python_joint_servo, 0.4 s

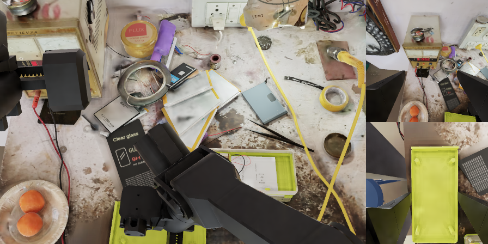R joints 38 99 53 -32 -14 -48, 229 54 17, 0 32 -95, 100 -4 -1, 74. L joints 6 69 74 -45 0 1, 347 216 290, 76 8 -65, 9 -100 -1, 86. Camera 65 12 683, 48 1 -88, 2 -100 0
right.servo_j([0.669, 1.726, 0.927, -0.559, -0.251, -0.834])
right.gripper.move(0.074)
left.servo_j([0.108, 1.212, 1.287, -0.781, 0.007, 0.016])
left.gripper.move(0.086)

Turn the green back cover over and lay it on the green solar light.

right.servo_j([0.651, 1.651, 1.014, -0.731, -0.234, -0.754])
right.gripper.move(0.068)
